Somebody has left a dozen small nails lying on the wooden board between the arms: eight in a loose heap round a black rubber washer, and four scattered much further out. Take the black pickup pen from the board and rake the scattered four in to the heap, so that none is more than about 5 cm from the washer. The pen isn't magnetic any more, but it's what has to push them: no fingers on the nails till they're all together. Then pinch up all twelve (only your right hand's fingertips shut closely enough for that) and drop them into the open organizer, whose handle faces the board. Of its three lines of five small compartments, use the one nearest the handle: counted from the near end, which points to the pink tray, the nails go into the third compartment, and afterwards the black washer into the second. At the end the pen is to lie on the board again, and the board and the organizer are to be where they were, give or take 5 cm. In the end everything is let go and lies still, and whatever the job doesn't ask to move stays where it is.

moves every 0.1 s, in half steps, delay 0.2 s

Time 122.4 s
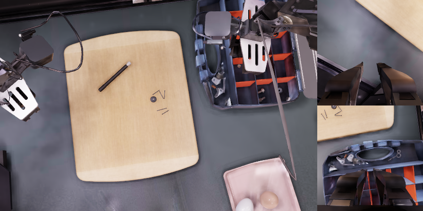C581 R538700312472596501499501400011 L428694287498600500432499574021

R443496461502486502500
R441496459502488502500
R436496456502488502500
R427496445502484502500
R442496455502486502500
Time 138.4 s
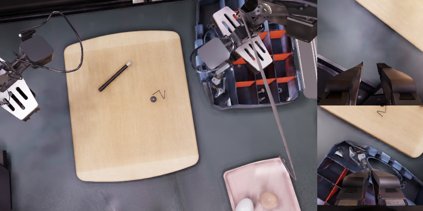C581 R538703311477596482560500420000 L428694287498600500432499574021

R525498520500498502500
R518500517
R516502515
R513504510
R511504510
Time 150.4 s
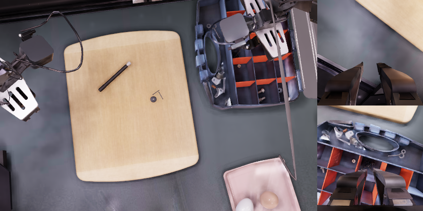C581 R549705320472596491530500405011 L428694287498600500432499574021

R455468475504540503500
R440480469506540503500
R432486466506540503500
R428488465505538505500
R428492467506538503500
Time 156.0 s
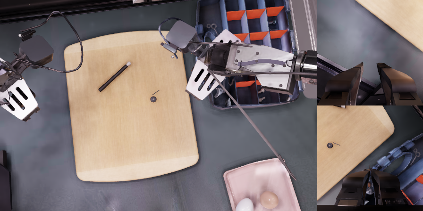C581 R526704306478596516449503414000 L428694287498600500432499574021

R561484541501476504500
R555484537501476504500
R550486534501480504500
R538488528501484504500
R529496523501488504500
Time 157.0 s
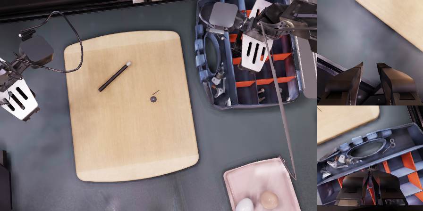C581 R545705318473596507475500403000 L428694287498600500432499574021

R511498510502494502500
R510500512
R507498509
R501496504
R499496504
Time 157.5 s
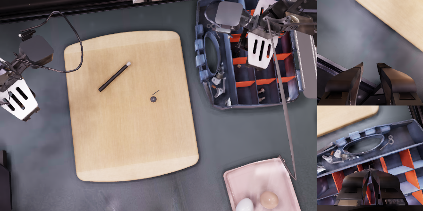C581 R547706319473596506478500402000 L428694287498600500432499574021

R500494502
R497494504
R500494502
R499494504
R500494502
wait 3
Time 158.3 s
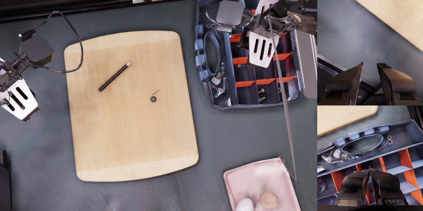C581 R547705320472596507478501402000 L428694287498600500432499574021

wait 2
R500520500
R500540500
R500538498500498500514
R501526496498500498512
R501514496498500498508
R501512496
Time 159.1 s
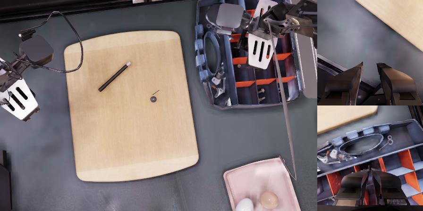C581 R547709320471595508479502402011 L428694287498600500432499574021

R501512496
R501510496
R497466493498484498500
R493420493498466500500
R464422484500462502500
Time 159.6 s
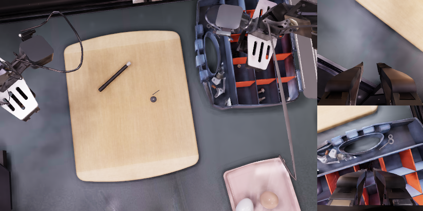C581 R548709319473596506482501402011 L428694287498600500432499574021

R437444476501466504500
R430470469501470504500
R423486462501468504500
R421494462501468504500
R417494459501468504500
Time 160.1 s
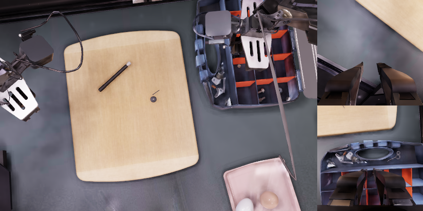C581 R538700314472596498508501400011 L428694287498600500432499574021

R438494470500478502500
R436492470500478502500
R430492467502474502500
R419494458501470504500
R438492466501478504500
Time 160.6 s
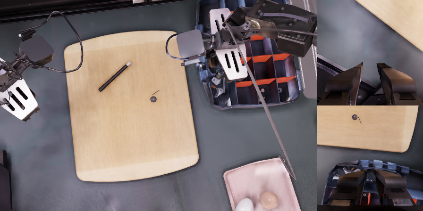C581 R525701307473596493527500404011 L428694287498600500432499574021

R438492468499478504500
R430492467501474504500
R419494458500468502500
R439490465500476502500
R439492465499478504500
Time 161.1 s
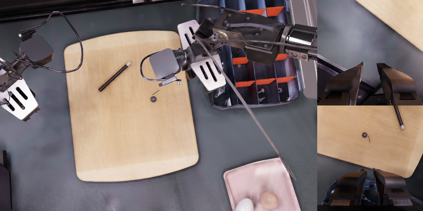C581 R512703300475596487545500411011 L428694287498600500432499574021

R430498465501474504500
R429500463501470504500
R448518468499480504500
R468530483499490504500
R479532491499496504500
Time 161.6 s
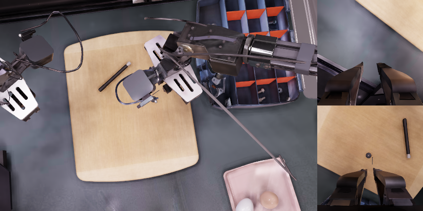C581 R500707293478596483560499420011 L428694287498600500432499574021

R483524493501498506500
R487514494
R491512493
R495512491
R495510491
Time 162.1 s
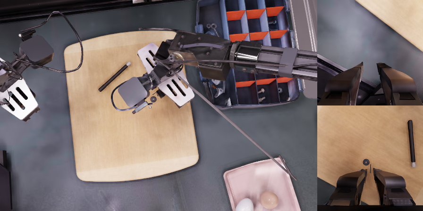C581 R498714293477596483561501420011 L428694287498600500432499574021

R495506491
R498504490
R497506491
R495508491
R495508491
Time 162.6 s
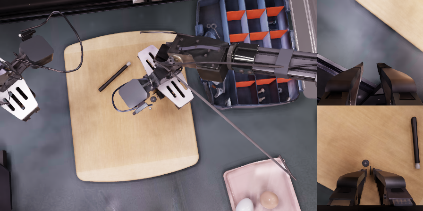C581 R498717293477596483561501421011 L428694287498600500432499574021

R500506490
R501506490
R501506490
R503506490
R503506490
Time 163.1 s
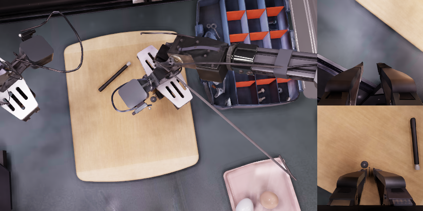C581 R497718293475595483560502420011 L428694287498600500432499574021

R503506490
R503506490
R503506490
R503506490498498498489
R503506490498498498489
R503506490
R503506490
R503506490
R504506488
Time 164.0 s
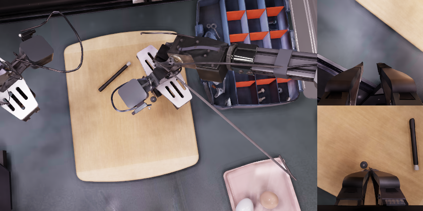C581 R497717293475595484560502420000 L428694287498600500432499574021

R507480491498506498500
R507450493498514498500
R530440504500518498500
R544428519502518502500
R537440520501514504500
R544448533501514506500
R555452537501516504500
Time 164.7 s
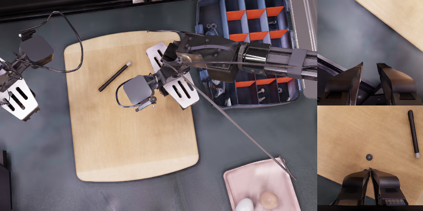C581 R503711294476596485551499414000 L428694287498600500432499574021

R559450541501518506500
R563456542501518504500
R566462542501518504500
R565464540501516504500
R566472542501518504500
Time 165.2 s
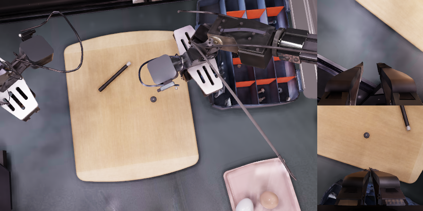C581 R517706302475596488541500409000 L428694287498600500432499574021

R568476543501518504500
R567480540501516504500
R567480540501516504500
R563484538501514504500
R554484534501512504500
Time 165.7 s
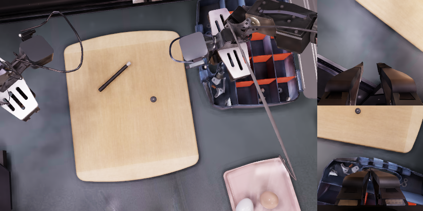C581 R532704311474596492529500404000 L428694287498600500432499574021

R545486527501510504500
R533490521501508504500
R526498516502506502500
R520500513502506502500
R516498513
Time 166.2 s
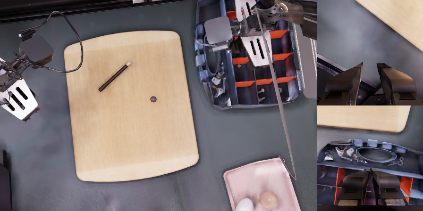C581 R542704316472596494522500402000 L428694287498600500432499574021

R515498510
R513498510502504502500
R513498510
R513496508501504504500
R511496508
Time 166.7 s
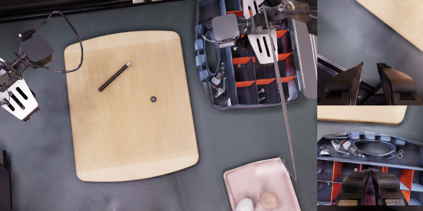C581 R545706318472596495520500402000 L428694287498600500432499574021

R503492505
R501492504
R498488502
R499490504
R499490504
R500494500
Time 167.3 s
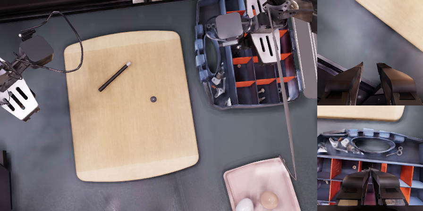C581 R547706319471596495519501402000 L428694287498600500432499574021

R500494502
hold
hold
hold
hold
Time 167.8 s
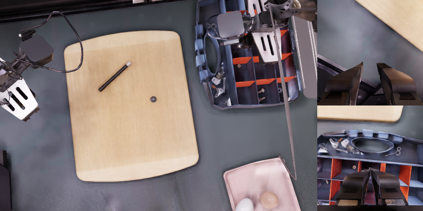C581 R547705319471595496519501402000 L428694287498600500432499574021

R500520500
R500540500
R500538498498502498514
R502526498496502497512
R502516498496500497508
R500512498
R502512498
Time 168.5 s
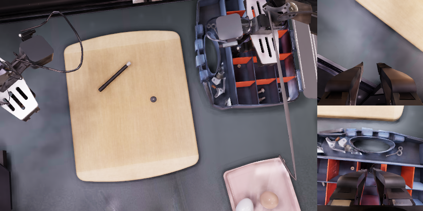C581 R546709319470595496519502402011 L428694287498600500432499574021

R500510498
R498466498500502498500
R496424497500504500500
R466422485502506502517
R439442473504506503517
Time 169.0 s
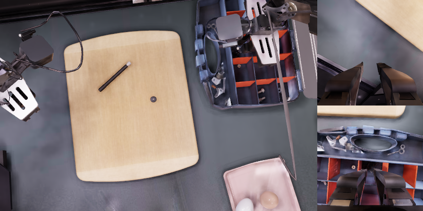C581 R548706319472596494517499401011 L428694287498600500432499574021

R438466468504500503510
R434480466504498503500
R430494465502502502500
R425498460
R421496458504502503500
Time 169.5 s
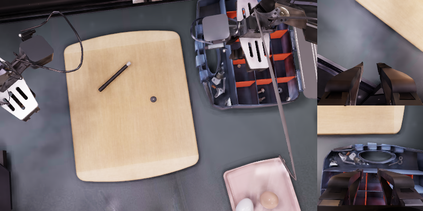C581 R537700313472596496512500401027 L428694287498600500432499574021

R419496458
R419496460504502503500
R419496458
R419496460504502503500
R421496458
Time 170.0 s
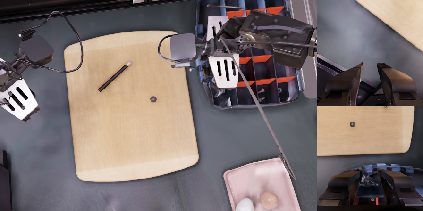C581 R522701304473596498509500400027 L428694287498600500432499574021

R422496456502502502500
R420494456
R422494456501502504500
R422498454
R422506456503502505500
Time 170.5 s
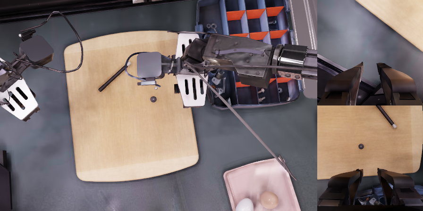C581 R507703295473596498506500400027 L428694287498600500432499574021

R439502465
R461516478
R477528491
R481532495
R487530494
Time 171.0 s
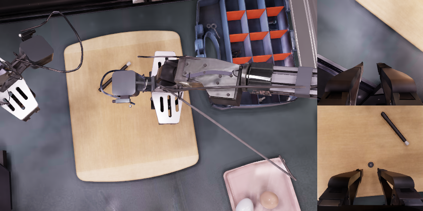C581 R497709289473596500505501400027 L428694287498600500432499574021

R493528493
R495522493
R495516493
R497508493
R497506491
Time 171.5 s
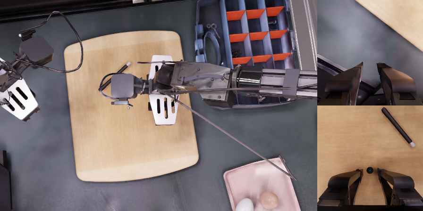C581 R496716290472596500505501400027 L428694287498600500432499574021

R497508491
R495510491
R497510491
R497508491
R499508492
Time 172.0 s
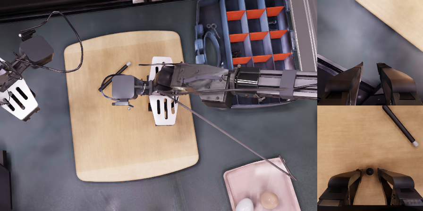C581 R495718290471596500504502400027 L428694287498600500432499574021

R501508490
R501506490
R501506490
R501506490
R501508490
R501506490
R501506490500498498482
R501506490500498498482
R502506488498498498488
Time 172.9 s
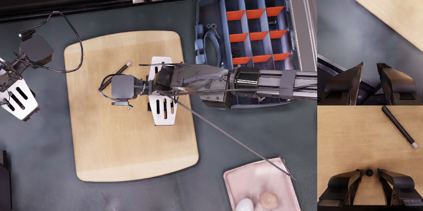C581 R495718290470595501504502400021 L428694287498600500432499574021

R502508488
R502508488
R502508488
R503478490500514498506
R505448491500528498500
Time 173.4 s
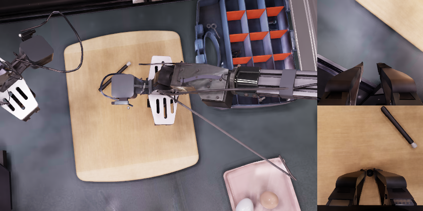C581 R495718290470595501504502400013 L428694287498600500432499574021

R531438499500532500500
R545428511503530505500
R548436515503524507500
R556448520503522505500
R565454528503524505500
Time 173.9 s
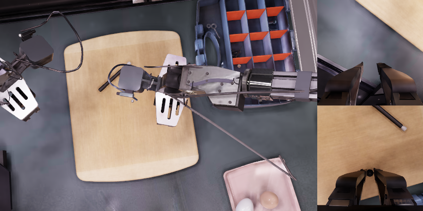C581 R503711290474596506482501402013 L428694287498600500432499574021

R570454531503526505500
R549462524503518505500
R549470524503518505500
R559474523503522505500
R572474529503526505500
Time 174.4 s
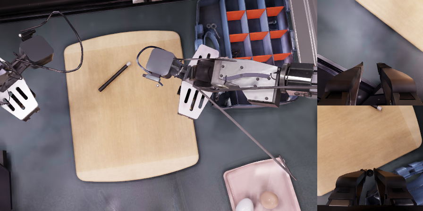C581 R516706295476597510466502406013 L428694287498600500432499574021

R551478524503518505500
R551482522503516505500
R561486523503520505500
R572486529503524505500
R551488524504518503500
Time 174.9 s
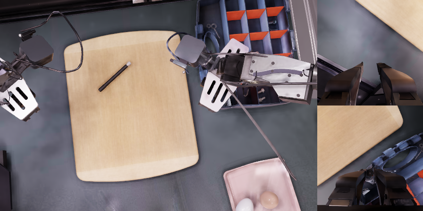C581 R531704299477596515451502413013 L428694287498600500432499574021

R553490522504518503500
R561492523502520502500
R567490526502524502500
R553492524502518502500
R530510515504510503500
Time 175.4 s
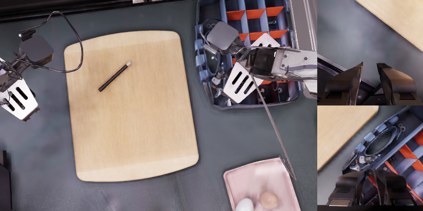C581 R544703304480596519437502422013 L428694287498600500432499574021

R513524508
R505530505
R505530505
R506528503
R504524503
